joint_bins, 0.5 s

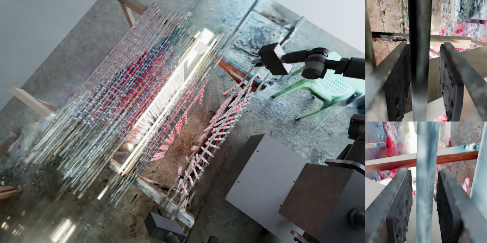R joints 40 70 106 71 142 -33 -74, 577 -434 685, 52 -1 -85, -85 0 -52, 15. L joints -150 -73 112 -94 -26 113 -114, 576 454 702, 54 1 -84, 84 1 54, 17. Camera 643 148 1544, 8 -12 -99, -82 -57 0

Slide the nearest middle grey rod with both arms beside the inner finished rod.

138 127 129 130 129 119 128 42 122 128 125 123 124 139 125 53
